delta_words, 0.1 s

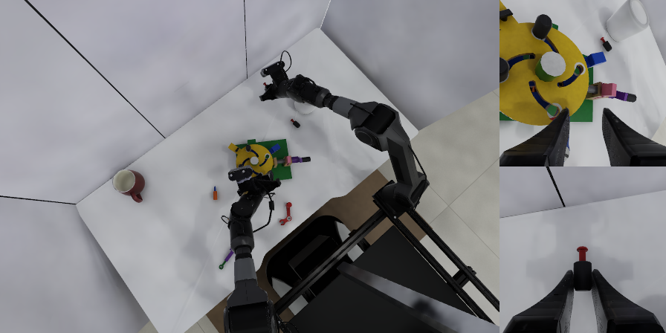R 76 959 489, -34 84 42, 85 8 53, 17. L 50 883 147, 36 69 63, 82 -55 15, 32. Camera 1022, 0 98 20, 100 0 0

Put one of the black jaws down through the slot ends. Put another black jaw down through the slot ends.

R left 5 up 27 near 37 tipnear 11 cw 10 tipleft 9 close 15 L up 4 away 1 tipaway 1 tipleft 1 close 1
